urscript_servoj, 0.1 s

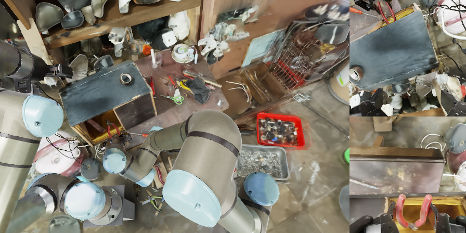R joints 151 -61 118 -182 -115 32, 289 260 59, 61 25 -75, -38 93 0, 52. L joints 72 -128 112 -103 -82 -16, 367 366 419, 49 0 -87, -1 100 -1, 88. Camera -103 -9 954, 48 -2 -88, -6 -100 -2
servoj([2.6332, -1.0615, 2.0665, -3.1791, -2.0071, 0.5547]) # right
rq_move(102) # right
servoj([1.2557, -2.2289, 1.9589, -1.7985, -1.4281, -0.2767]) # left
rq_move(0) # left

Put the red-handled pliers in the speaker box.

servoj([2.6566, -1.0293, 1.9861, -3.0612, -2.0955, 0.7092]) # right
rq_move(219) # right
